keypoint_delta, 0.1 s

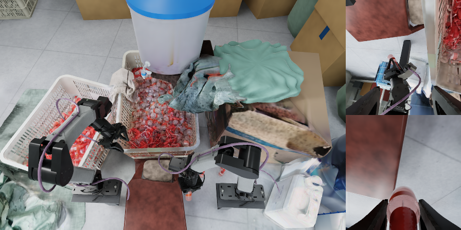R 97 1010 165, -3 93 -36, 96 13 26, 30. L -195 824 327, 53 80 -28, 24 17 96, 52. Camera 1324, 2 86 50, 100 -2 0

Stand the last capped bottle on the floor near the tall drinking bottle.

R518518501536506509477499498 L505493509493503522491523530
